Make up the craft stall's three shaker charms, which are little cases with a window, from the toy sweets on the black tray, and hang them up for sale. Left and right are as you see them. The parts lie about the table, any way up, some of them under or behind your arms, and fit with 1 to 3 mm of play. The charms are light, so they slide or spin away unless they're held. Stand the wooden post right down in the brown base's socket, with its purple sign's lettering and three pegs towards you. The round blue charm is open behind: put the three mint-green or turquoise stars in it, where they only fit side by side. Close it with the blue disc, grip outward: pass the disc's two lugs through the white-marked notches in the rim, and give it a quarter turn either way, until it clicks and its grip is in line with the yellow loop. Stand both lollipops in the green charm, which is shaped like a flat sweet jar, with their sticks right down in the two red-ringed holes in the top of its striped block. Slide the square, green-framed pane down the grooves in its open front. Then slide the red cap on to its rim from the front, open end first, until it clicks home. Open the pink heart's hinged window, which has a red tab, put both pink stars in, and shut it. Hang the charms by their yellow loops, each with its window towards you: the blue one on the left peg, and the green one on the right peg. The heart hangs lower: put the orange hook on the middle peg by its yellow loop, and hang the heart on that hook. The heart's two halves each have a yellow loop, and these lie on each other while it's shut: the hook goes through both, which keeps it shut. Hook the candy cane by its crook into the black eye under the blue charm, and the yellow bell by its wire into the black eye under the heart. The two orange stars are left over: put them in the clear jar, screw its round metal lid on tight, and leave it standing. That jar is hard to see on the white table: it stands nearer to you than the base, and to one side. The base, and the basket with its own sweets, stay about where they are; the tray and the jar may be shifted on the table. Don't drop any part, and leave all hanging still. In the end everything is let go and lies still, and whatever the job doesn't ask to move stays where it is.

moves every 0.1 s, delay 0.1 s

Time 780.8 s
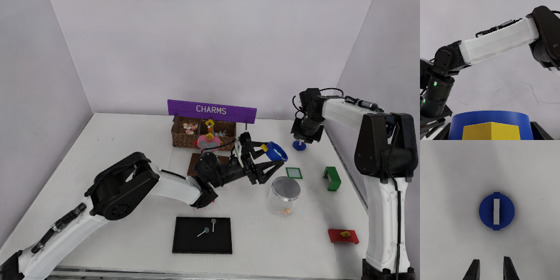C542 R593656428511591540592506462020 L551615370589458516516497401068

R513499516506502493500
R513498515506503493500
R512499515505503493500
R512499514505503493500
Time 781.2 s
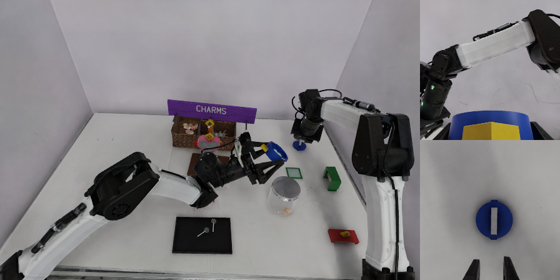C542 R595657430514590541592504462020 L551615370589458516516497401068

R510497512505502494500
R509496508504502495500
R508495507504502495500
R508495507504503496500
